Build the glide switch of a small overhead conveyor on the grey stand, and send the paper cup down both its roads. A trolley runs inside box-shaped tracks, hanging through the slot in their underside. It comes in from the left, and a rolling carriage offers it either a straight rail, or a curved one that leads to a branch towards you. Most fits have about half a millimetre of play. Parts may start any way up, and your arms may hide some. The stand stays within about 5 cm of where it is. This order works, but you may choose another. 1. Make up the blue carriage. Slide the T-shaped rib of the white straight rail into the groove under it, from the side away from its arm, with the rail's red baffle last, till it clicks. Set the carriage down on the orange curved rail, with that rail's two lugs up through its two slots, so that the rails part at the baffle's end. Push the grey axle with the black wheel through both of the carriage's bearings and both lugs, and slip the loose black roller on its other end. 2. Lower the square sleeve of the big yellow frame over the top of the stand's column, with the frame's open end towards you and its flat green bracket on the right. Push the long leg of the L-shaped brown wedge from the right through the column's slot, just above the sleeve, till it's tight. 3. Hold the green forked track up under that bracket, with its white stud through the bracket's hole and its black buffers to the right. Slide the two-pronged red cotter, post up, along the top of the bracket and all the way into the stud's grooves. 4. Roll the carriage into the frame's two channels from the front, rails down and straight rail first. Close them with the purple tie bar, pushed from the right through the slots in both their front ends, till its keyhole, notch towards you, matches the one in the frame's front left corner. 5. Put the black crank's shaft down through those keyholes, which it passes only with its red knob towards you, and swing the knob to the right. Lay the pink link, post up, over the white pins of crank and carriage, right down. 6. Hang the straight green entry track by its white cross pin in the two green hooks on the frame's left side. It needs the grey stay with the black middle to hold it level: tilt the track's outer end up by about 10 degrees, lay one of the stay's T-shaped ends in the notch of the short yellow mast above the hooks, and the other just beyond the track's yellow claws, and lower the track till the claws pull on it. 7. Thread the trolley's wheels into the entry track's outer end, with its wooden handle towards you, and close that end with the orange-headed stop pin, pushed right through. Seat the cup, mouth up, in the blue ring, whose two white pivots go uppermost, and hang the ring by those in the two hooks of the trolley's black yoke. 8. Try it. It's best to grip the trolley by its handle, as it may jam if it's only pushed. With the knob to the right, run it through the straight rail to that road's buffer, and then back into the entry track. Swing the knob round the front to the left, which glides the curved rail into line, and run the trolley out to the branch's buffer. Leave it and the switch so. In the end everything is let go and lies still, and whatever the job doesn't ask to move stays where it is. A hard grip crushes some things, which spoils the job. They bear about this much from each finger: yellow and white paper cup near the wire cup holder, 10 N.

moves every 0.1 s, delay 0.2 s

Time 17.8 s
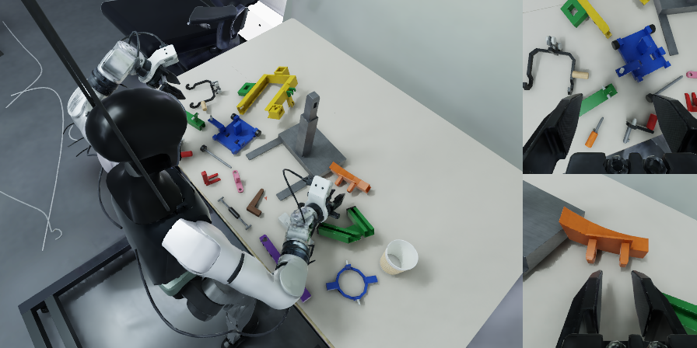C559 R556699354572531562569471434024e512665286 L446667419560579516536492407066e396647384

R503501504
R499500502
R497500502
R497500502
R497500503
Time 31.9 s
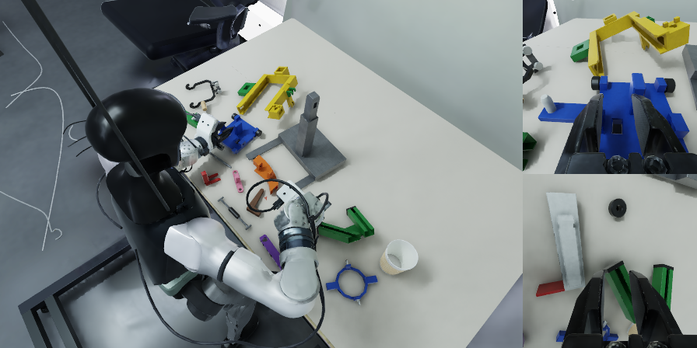C559 R536690329521593531579465550020e514634276 L478695413559523578580502439026e416689348

R526482469517534512500 L508508489496504501500
R526477473518533510500 L508509489495504501500
R524473472519534509500 L508508489496504501500
R523470473520534508500 L508508489496503501500
R522461476523533507500 L508507489496503501500
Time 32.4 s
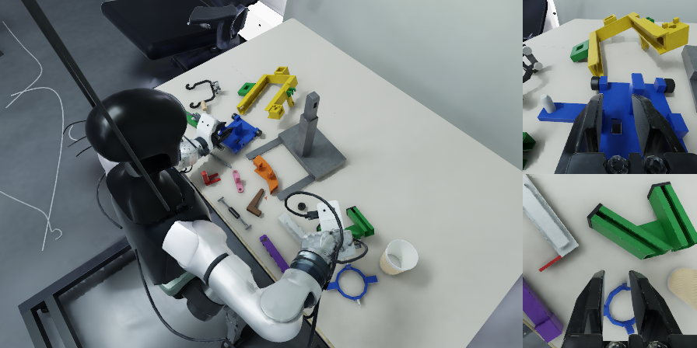C559 R547685312521590538598478497020e506628268 L478695413559523578579502439026e416689348

R520457478525532507500 L508508489496503501500
R515458485522525506500 L508507489496504500500
R511463492519519504500 L508507489496504500500
R506478498512511502500 L508508489496504501500
R504489498506506501500 L508509489496504501500
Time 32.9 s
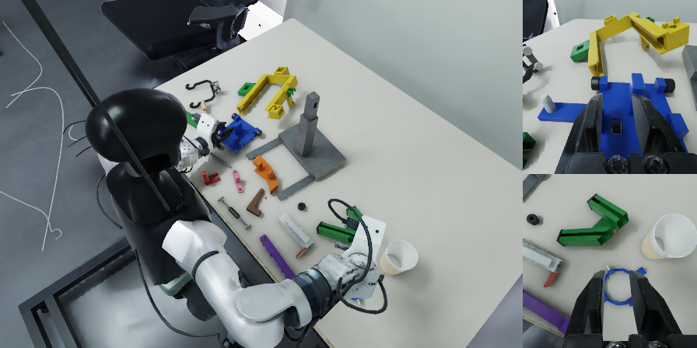C559 R554669304533579552588494453020e500620266 L478695413559523578580502439026e416689348

R502497498 L508509489495504501500
R502498497 L508509489495504501500
R501498499 L508509489496504501500
R502498499 L508507489496504501500
R502498498 L508508489496504501500
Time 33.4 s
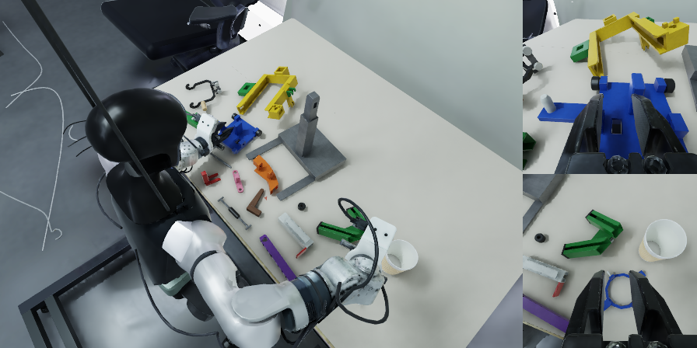C559 R555667304535576554586498448020e499619266 L478695413559523578580502439026e416689348

R502498499 L508508489496504501500
L508507489496503500500
L508508489496504501500
L508508489495504501500
L508509489495504501500
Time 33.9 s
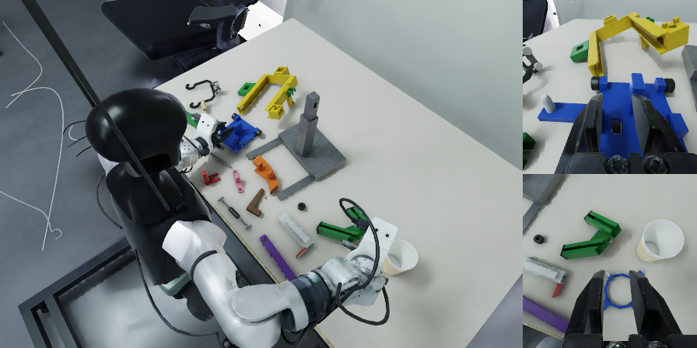C559 R555666304535576554585498448020e499619266 L478695413559523578579502439026e416689348

L509507494497503501500
L510507499498502501500
L515512496496503501500
L517515491494505501500
L515516489494505502500
L514515491494505502500
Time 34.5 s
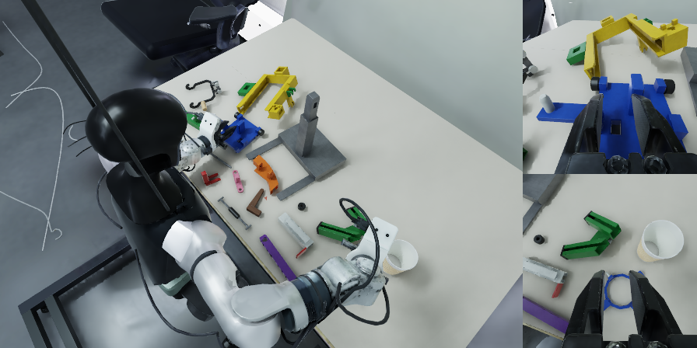C559 R555666304535576554585498448020e499619266 L481695414560521577579502439026e418689350

L513515494494504502500
L512516495494504502500
L512517495494503503500
L510518494494503503500
L510518494494503503500
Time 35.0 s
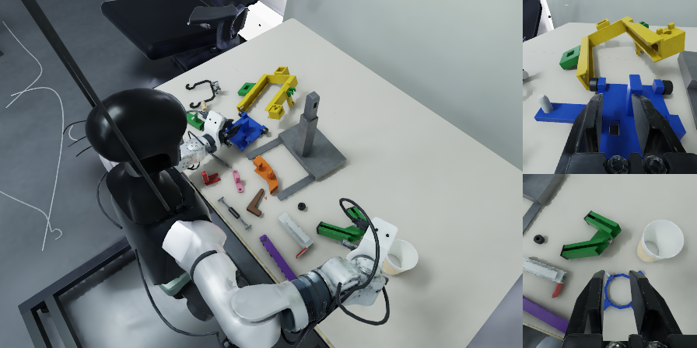C559 R555666304535576554585498448020e499619266 L484695416561520576578501437026e420690352

L509519494494503504500
L508519492494503504500
L506519490493503504500
L504519489493503504474
L504519489493503504474
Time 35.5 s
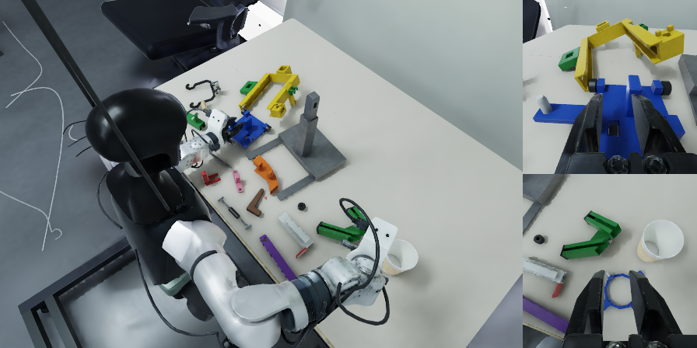C559 R555666304535576554585498448020e499619266 L486695417562519576578501437026e422690353

L506518488493504504488
L508505489497503500500
L509493494501503497500
L506493497501502497500
L504493499
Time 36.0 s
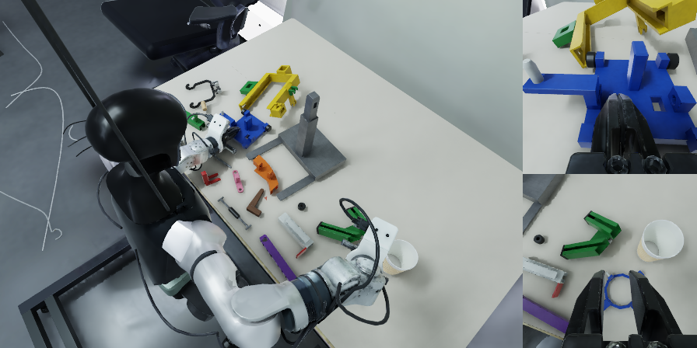C559 R555666304535576554585498448020e499619266 L485703415561530574577501436000e421690353

L502495500
L502496500
L501497500
hold
hold
